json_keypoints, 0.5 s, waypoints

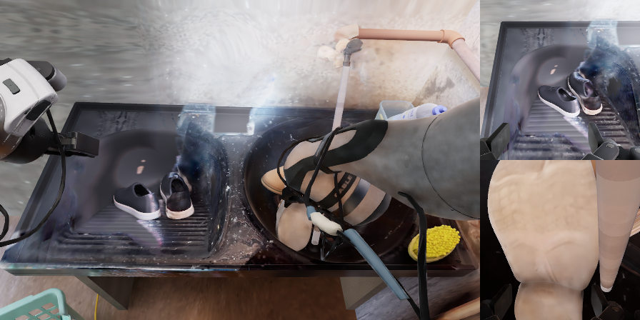R 395 -175 -24, 13 25 -96, -14 -95 -27, 89. L 348 301 271, 49 -1 -87, -3 -100 0, 89. Camera -2 7 707, 61 -2 -79, -1 -100 2
{"right": {"points": [378.4, -205.5, 90.8, 402.2, -122.9, -9.2, 387.0, -226.9, -39.0]}, "left": {"points": [289.2, 302.4, 375.7, 346.6, 246.8, 271.0, 349.7, 355.4, 271.4]}}

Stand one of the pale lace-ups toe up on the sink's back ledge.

{"right": {"points": [388.4, -199.2, 71.8, 411.6, -116.6, -28.4, 396.6, -220.6, -58.1]}}
